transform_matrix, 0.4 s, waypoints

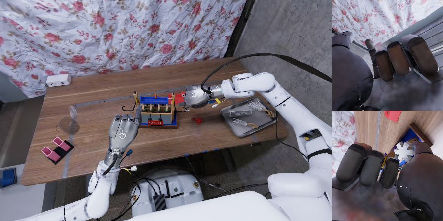R 514 -167 199, 45 0 -89, -39 -90 -20, 31, tips -46 -136 236, -48 -182 242, -20 -140 138, -1 -142 133, 16 -150 128. L 421 78 338, 94 -16 -30, 29 -6 95, 26, tips -84 144 212, -83 182 217, -43 153 124, -25 150 119, -9 162 112. Camera 41 38 878, 56 -10 -83, -18 -98 0
right matrix: 0.801 -0.392 0.452 0.514 -0.441 -0.897 0.003 -0.167 0.405 -0.202 -0.892 0.199; gripper: 0.031; thumb: -0.046 -0.136 0.236; index: -0.048 -0.182 0.242; middle: -0.020 -0.140 0.138; ring: -0.001 -0.142 0.133; little: 0.016 -0.150 0.128
left matrix: 0.172 0.293 0.940 0.421 0.985 -0.060 -0.162 0.078 0.009 0.954 -0.299 0.338; gripper: 0.026; thumb: -0.084 0.144 0.212; index: -0.083 0.182 0.217; middle: -0.043 0.153 0.124; ring: -0.025 0.150 0.119; little: -0.009 0.162 0.112

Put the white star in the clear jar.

right matrix: 0.819 -0.388 0.424 0.514 -0.372 -0.920 -0.123 -0.162 0.438 -0.057 -0.897 0.207; gripper: 0.000; thumb: -0.046 -0.136 0.237; index: -0.048 -0.181 0.242; ring: -0.001 -0.141 0.133
left matrix: 0.172 0.294 0.940 0.421 0.985 -0.059 -0.162 0.078 0.008 0.954 -0.299 0.338; gripper: 0.028
